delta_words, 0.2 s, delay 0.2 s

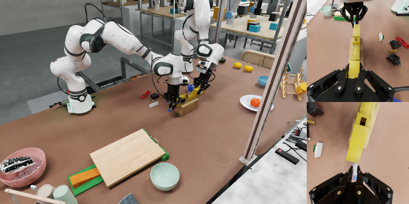R 111 753 1087, -3 100 -6, 82 -1 -57, 18. L 298 740 1254, -45 82 -36, -62 0 78, 33. Camera 857, -1 55 84, 100 1 0

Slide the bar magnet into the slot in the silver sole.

R right 3 down 5 near 1 cw 1 tipleft 1 close 17 L right 0 tipaway 0 close 33
